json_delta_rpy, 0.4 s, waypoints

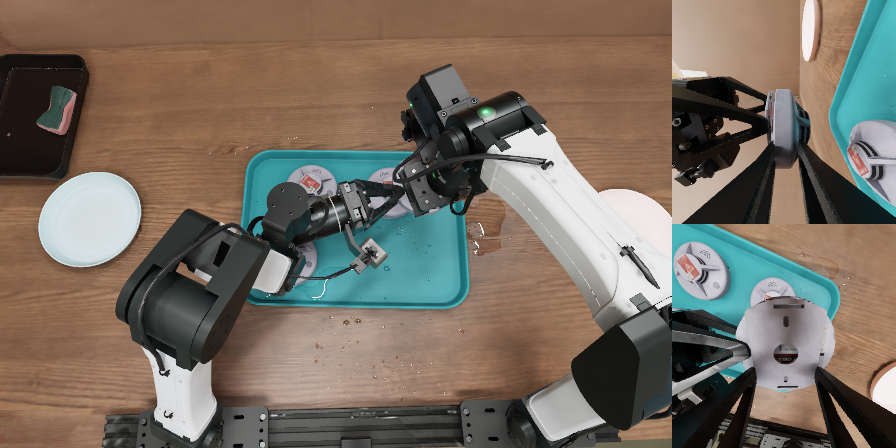R 335 -111 160, 13 2 -99, 32 -95 2, 60. L 345 -59 134, 32 -95 -3, 9 7 -99, 23. Camera 63 35 809, 33 0 -94, -3 -100 -1

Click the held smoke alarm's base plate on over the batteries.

{"right": {"position": {"x": -2.1, "y": -3.9, "z": -26.0}, "rotation": {"roll": -2.0, "pitch": 4.2, "yaw": -0.2}, "grip": 0.20}, "left": {"position": {"x": 0.0, "y": 0.0, "z": 4.0}, "rotation": {"roll": -0.9, "pitch": -1.4, "yaw": -0.4}, "grip": 0.00}}
